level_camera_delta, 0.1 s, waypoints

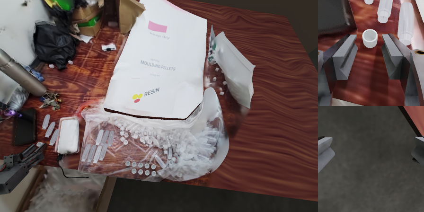R 365 503 -187, 1 96 29, 72 -21 66, 83. L -447 634 117, -8 68 73, 99 0 11, 31. Camera 651, 8 88 47, 100 -9 0

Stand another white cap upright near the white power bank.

R498501499 L506459491500501499501
